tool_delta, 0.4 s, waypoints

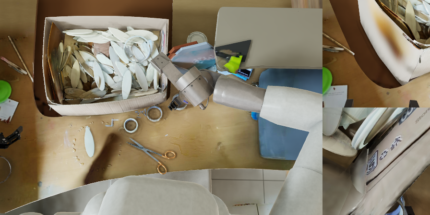R 61 1037 265, -10 99 10, 78 1 63, 52. L -447 937 167, 32 58 75, 92 1 -40, 70. Camera 1080, 0 97 23, 100 0 0

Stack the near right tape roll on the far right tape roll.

R500503505499500500491
